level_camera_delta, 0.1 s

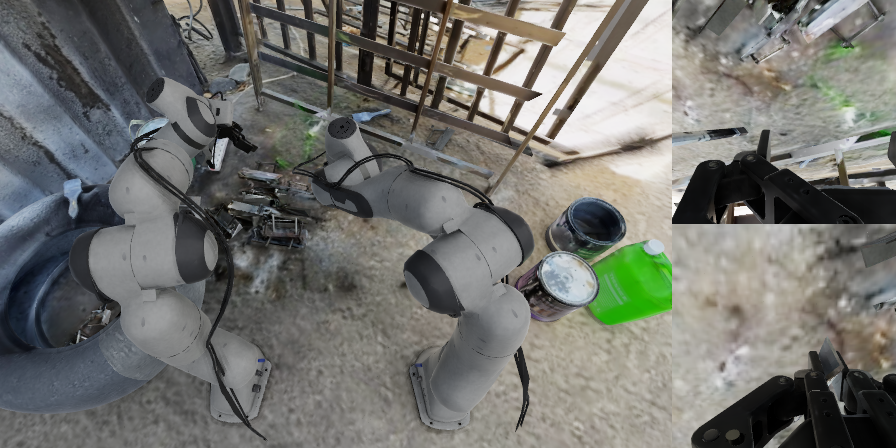R -3 989 655, -1 98 18, -86 -10 50, 12. L -294 882 758, 39 87 30, -60 -1 80, 88. Camera 1190, -2 89 46, 100 2 0

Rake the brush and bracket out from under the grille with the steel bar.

R500501505502501497488 L500500500500500500500
